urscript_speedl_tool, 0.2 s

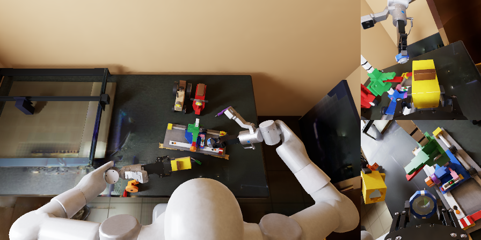R 153 1030 363, -77 63 7, 49 53 70, 44. L -40 1038 260, 97 12 19, 13 40 -91, 46. Camera 1191, 0 91 42, 100 0 0

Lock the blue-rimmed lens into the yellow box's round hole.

speedl(in_tool([-0.016, -0.150, 0.016, 0.32, 0.30, 0.16]), a=5) # right
rq_move(255) # right
speedl(in_tool([0.025, -0.012, -0.008, 0.24, 0.29, 0.26]), a=5) # left
rq_move(251) # left
